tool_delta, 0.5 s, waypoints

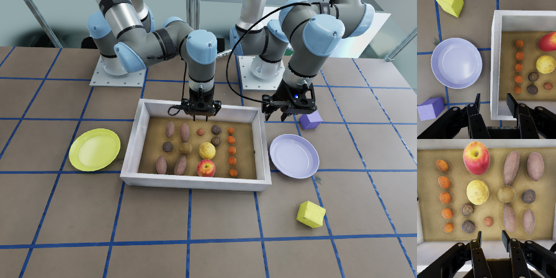R 6 592 438, 0 100 1, -100 0 3, 44. L 259 516 395, 0 100 0, -100 0 3, 53. Camera 708, 5 86 50, 100 -6 0

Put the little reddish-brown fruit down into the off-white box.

R499499443500501500499 L500500500500500500501
